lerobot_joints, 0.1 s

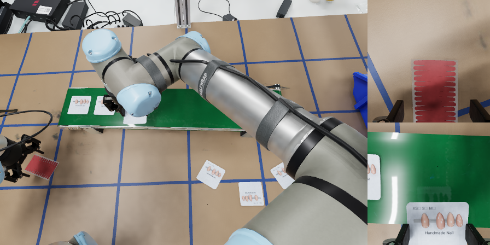R joints 126 -53 71 -108 -91 37, 515 163 132, 0 0 -100, -2 -100 0, 72. L joints -50 -95 -134 -42 90 -29, 384 524 42, 0 0 -100, 93 -36 0, 79. Camera 173 -22 811, 41 4 -91, -2 -100 -5
{"right_j1.pos": 126.4, "right_j2.pos": -53.2, "right_j3.pos": 70.7, "right_j4.pos": -108.0, "right_j5.pos": -90.8, "right_j6.pos": 37.4, "right_grip.pos": 82, "left_j1.pos": -49.6, "left_j2.pos": -94.5, "left_j3.pos": -134.0, "left_j4.pos": -42.3, "left_j5.pos": 89.5, "left_j6.pos": -28.5, "left_grip.pos": 91}

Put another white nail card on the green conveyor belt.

{"right_j1.pos": 125.9, "right_j2.pos": -50.0, "right_j3.pos": 63.8, "right_j4.pos": -104.2, "right_j5.pos": -90.7, "right_j6.pos": 40.0, "right_grip.pos": 70, "left_j1.pos": -49.6, "left_j2.pos": -94.5, "left_j3.pos": -134.0, "left_j4.pos": -42.3, "left_j5.pos": 89.5, "left_j6.pos": -28.5, "left_grip.pos": 90}
